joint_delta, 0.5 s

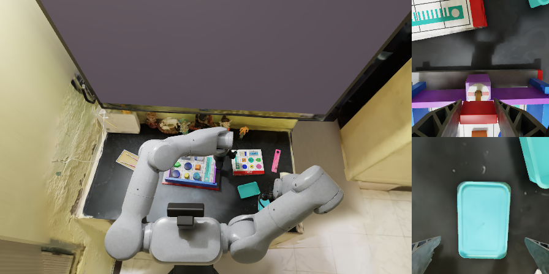R joints 63 -53 -125 -125 45 -1 15, 201 -396 61, 0 0 -100, 100 -7 0, 81. L joints -21 -105 41 -66 -79 45 -45, 393 -130 111, -1 -3 -100, -99 11 1, 31. Camera -88 -43 1285, 48 -2 -88, 1 -100 2

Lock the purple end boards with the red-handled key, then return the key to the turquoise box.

R500500500500500500500501 L504497502504502499500489
